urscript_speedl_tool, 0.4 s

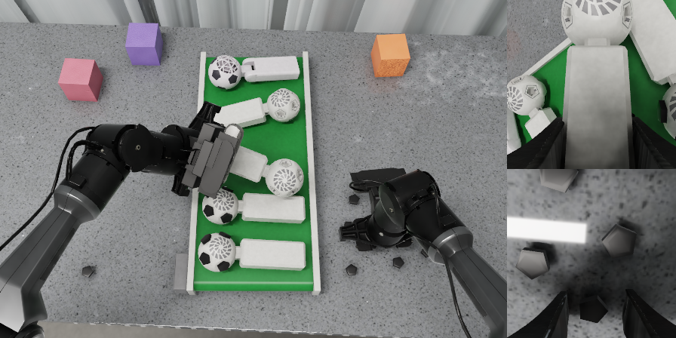R 207 838 250, 0 100 1, 100 0 9, 38. L -50 703 353, 56 79 26, -37 51 -78, 44. Camera 850, -1 91 42, 100 1 0

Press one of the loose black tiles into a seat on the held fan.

speedl(in_tool([0.000, 0.000, 0.000, 0.00, 0.00, 0.00]), a=5) # right
rq_move(161) # right
speedl(in_tool([0.040, 0.005, -0.048, 0.14, -0.28, 0.63]), a=5) # left
rq_move(255) # left
